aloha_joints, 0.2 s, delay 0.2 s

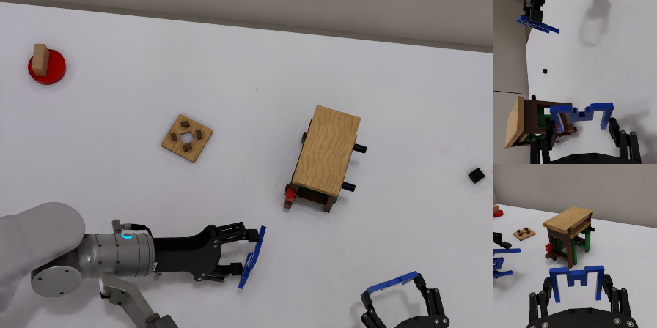R joints 28 79 -92 -130 41 -25 -38, 350 -131 130, 86 47 -18, 48 -88 0, 65. L joints -75 62 116 -97 13 -31 10, 382 70 72, 26 -87 -41, -52 24 -82, 65. Camera 188 36 993, 33 5 -94, 16 -99 0
[-1.313, 1.080, 2.029, -1.697, 0.222, -0.540, 0.183, 0.90, 0.496, 1.375, -1.604, -2.275, 0.713, -0.442, -0.657, 0.90]

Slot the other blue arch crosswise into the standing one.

[-1.264, 1.119, 2.041, -1.862, -0.325, -0.322, 0.034, 0.33, 0.496, 1.375, -1.604, -2.275, 0.713, -0.442, -0.657, 0.34]
